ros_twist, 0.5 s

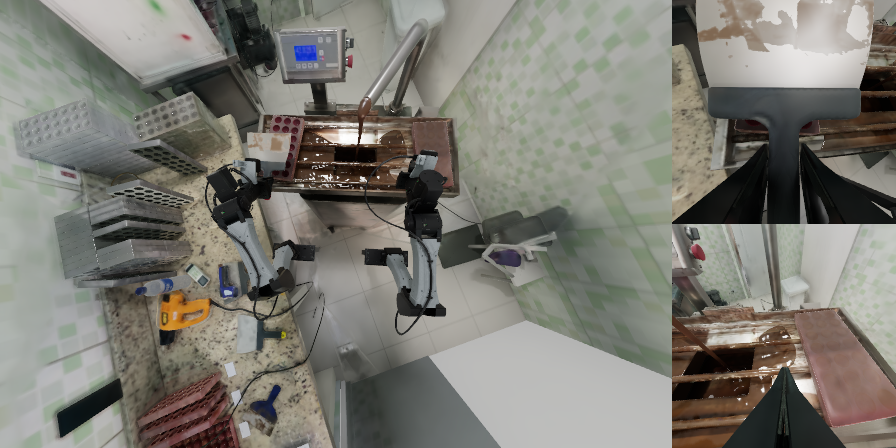R 331 -227 345, 90 -4 -44, -5 -100 0, 0. L 273 285 290, 68 -16 -71, -7 -99 15, 34. Camera 42 -7 957, 12 4 -99, 6 -100 -3

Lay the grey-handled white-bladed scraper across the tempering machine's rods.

right_twist: {linear: {x: 0.000, y: 0.000, z: 0.000}, angular: {x: 0.00, y: 0.00, z: 0.00}}
right_gripper: {position: 0.000}
left_twist: {linear: {x: 0.067, y: -0.132, z: 0.001}, angular: {x: 0.10, y: -0.01, z: -0.08}}
left_gripper: {position: 0.000}
